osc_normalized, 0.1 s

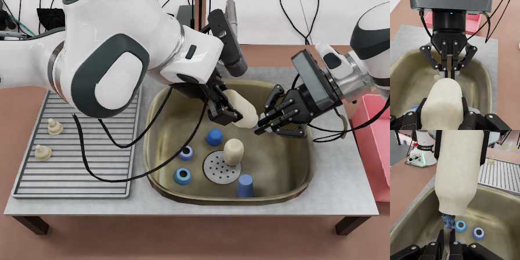R 406 -128 285, -17 78 -60, 94 31 12, 12. L 393 -59 375, 13 -58 -81, -98 -22 0, 51. Camera -1 7 873, 56 1 -83, 2 -100 0

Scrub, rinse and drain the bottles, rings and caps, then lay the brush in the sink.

[0.000, -0.008, -0.011, 0.000, 0.000, 0.000, 1.00, 0.000, 0.000, 0.000, 0.000, 0.000, 0.000, 0.73]
